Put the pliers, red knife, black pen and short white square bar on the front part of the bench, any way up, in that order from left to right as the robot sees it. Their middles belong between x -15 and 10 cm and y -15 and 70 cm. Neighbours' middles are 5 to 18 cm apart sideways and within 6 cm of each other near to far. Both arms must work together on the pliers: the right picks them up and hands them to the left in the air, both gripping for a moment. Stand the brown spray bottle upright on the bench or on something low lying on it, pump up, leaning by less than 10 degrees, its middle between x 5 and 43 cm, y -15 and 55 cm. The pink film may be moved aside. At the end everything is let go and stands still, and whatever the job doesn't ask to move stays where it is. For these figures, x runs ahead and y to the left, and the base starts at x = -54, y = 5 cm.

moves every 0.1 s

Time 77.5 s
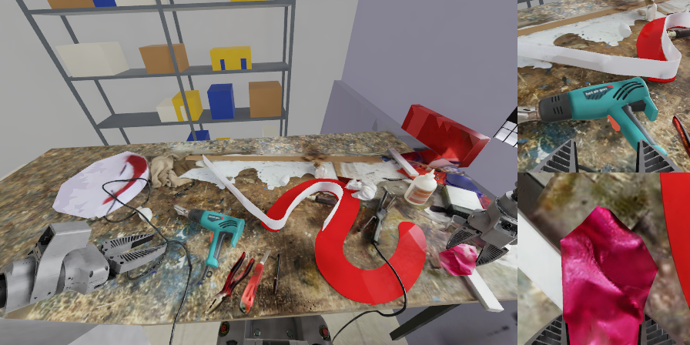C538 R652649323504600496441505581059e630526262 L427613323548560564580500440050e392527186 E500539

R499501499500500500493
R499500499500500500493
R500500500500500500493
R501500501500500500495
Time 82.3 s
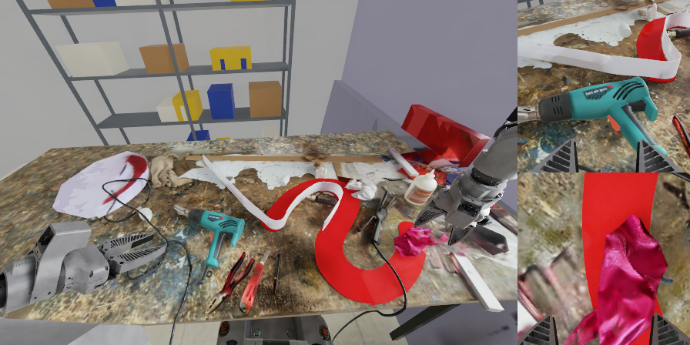C538 R632636333510599503429505571078e630524257 L427613323548560564580500440050e392527186 E500539

R527507473490477507491
R528509470489477506494
R527511467488477505491
R526512464487477505494
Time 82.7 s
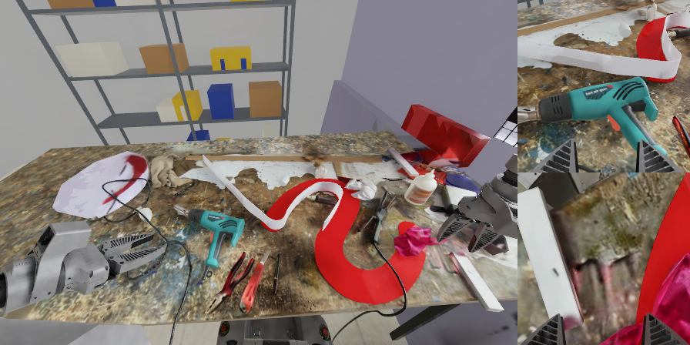C538 R646638325503600494410505543065e629520269 L427613323548560564580500440050e392527186 E500539

R522511466487480504493
R521510468487481503500e488500529
R515507475490485502500e491498521
R511503486494489501500
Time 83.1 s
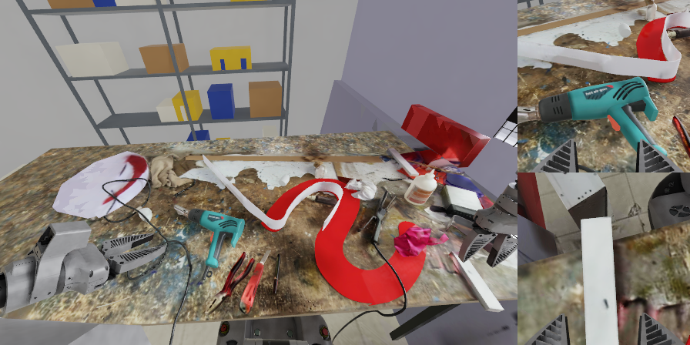C538 R654641314502598481402506520060e626521278 L427613323548560564580500440050e392527186 E500539

R503502496497495501500
R500502499
R500502498
R500501497
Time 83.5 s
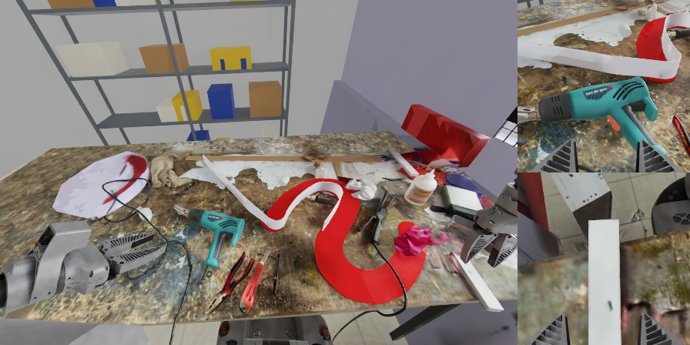C538 R655641314502598479402506517060e625521280 L427613323548560564580500440050e392527186 E500539

R500501498
R499501498
R499501498
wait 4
R498505495
R497511491
R497514494
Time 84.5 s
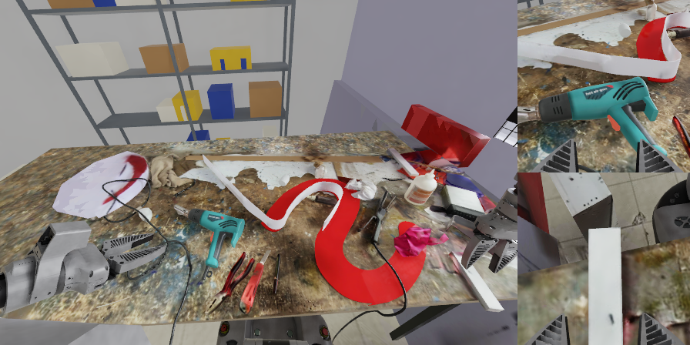C538 R655644311502598478402506517060e626522278 L427613323548560564580500440050e392527186 E500539

R497516496501500501500
R497517497
R498516497
R499515498
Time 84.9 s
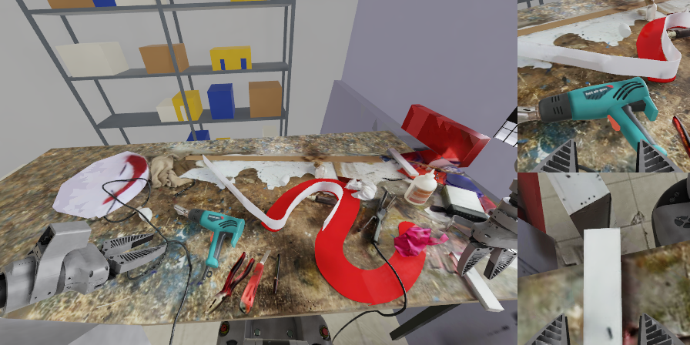C538 R654650309502598479402505517060e626524278 L427613323548560564580500440050e392527186 E500539

R500513499
R500507501
R500502502
R499500503501500500460
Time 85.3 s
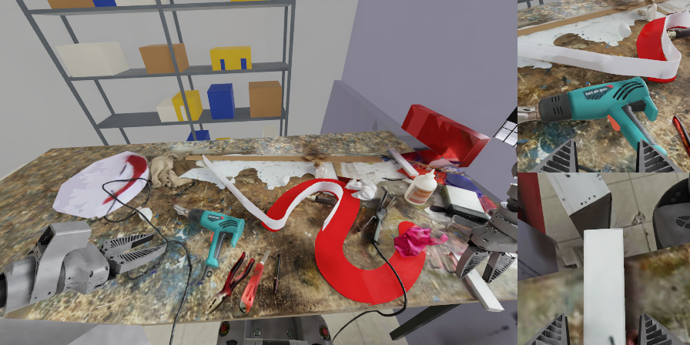C538 R654653308502598478402506517050e626526278 L427613323548560564580500440050e392527186 E500539

R499500503501500500460
R498500504501500500461
R499500505501500500467
R499500504501500500467
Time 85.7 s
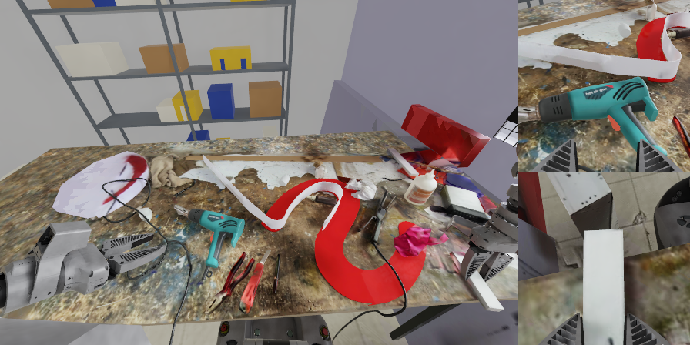C538 R654653308502598479402506517034e626526277 L427613323548560564580500440050e392527186 E500539

R499500503501500500467
R499493503
R499485503
R500476500
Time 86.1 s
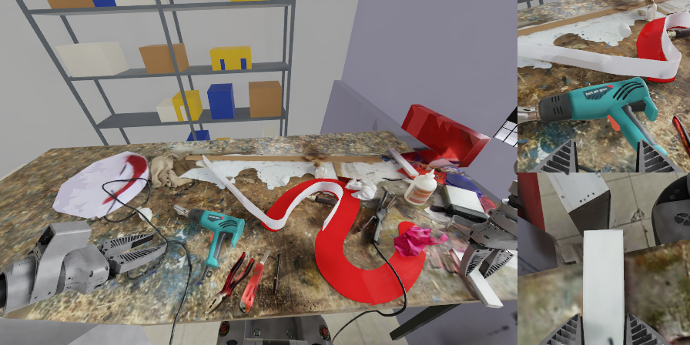C538 R653649310502598480402505517034e626524276 L427613323548560564580500440050e392527186 E500539

R501470499
R501474500
R501481501
R501490500
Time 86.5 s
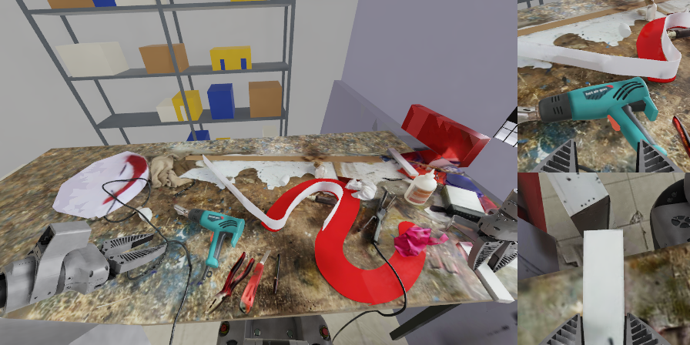C538 R653641310502598480402505517034e627520274 L427613323548560564580500440050e392527186 E500539

R501496499
R502499497
R502499497
R502499498
R502499498
R501499498
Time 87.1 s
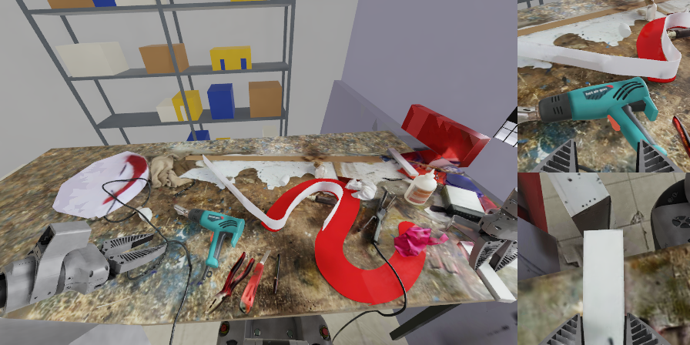C538 R654640310502598480402506517034e627519274 L427613323548560564580500440050e392527186 E500539

hold
hold
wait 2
R500491500
R499481500
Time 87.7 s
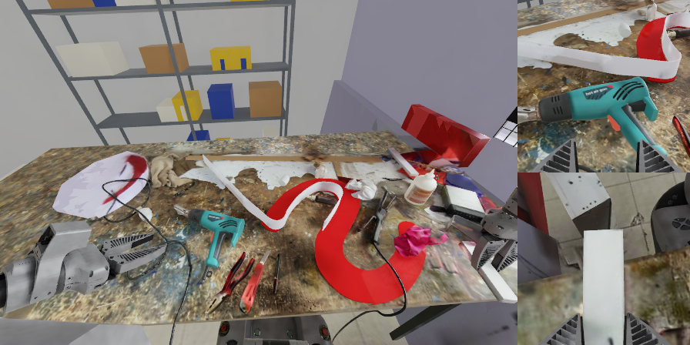C538 R654638309502598479402506517034e628518273 L427613323548560564580500440050e392527186 E500539

R486471503500499501490
R474466504
R451476505
R436488506
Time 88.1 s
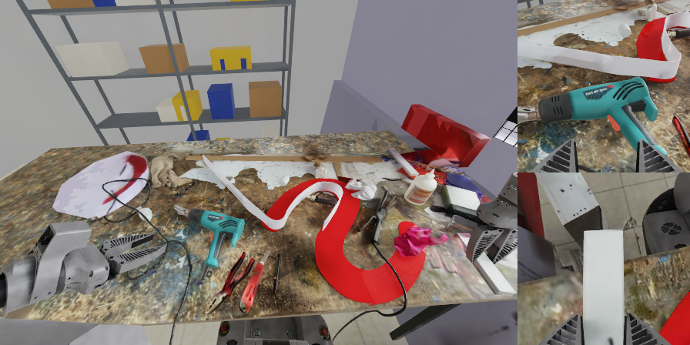C538 R641628310502598478402505517034e628514270 L427613323548560564580500440050e392527186 E500539

R427495504e500481497
R425497506501498499490e498479502
R425495511502498499490
R430497508
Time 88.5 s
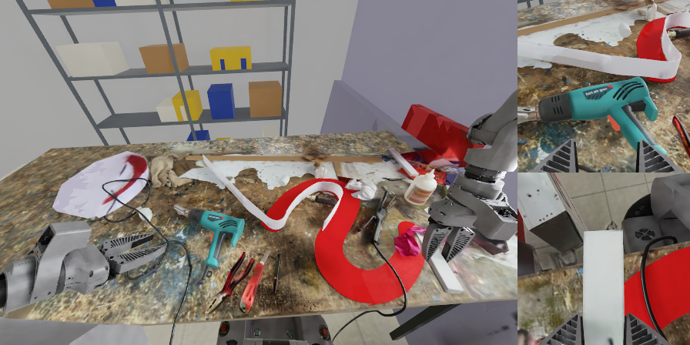C538 R611628311501598478401505515034e627508272 L427613323548560564580500440050e392527186 E500539

R432498507
R432499505e493503517
R431500503e492509520
R430505495499500500490
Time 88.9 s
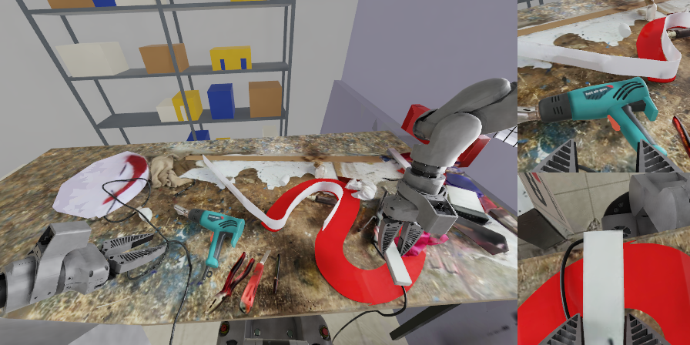C538 R583626315502598480401505515034e623506280 L427613323548560564580500440050e392527186 E500539

R431504498
R432503499
R432503498e470503539
R432503498499499499490e466508539
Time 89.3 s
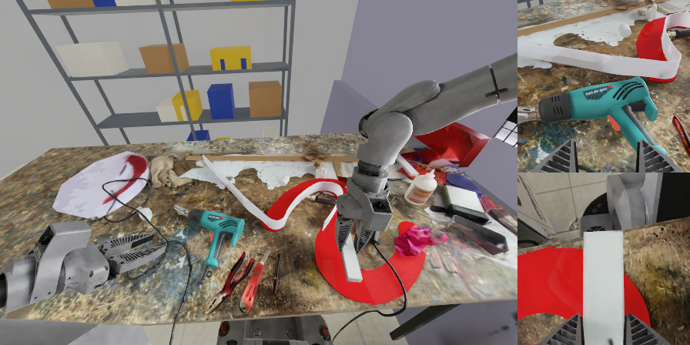C538 R554626317502598481401505514034e613504295 L427613323548560564580500440050e392527186 E500539

R432506496
R432508496
R443524499499499499490
R454540499
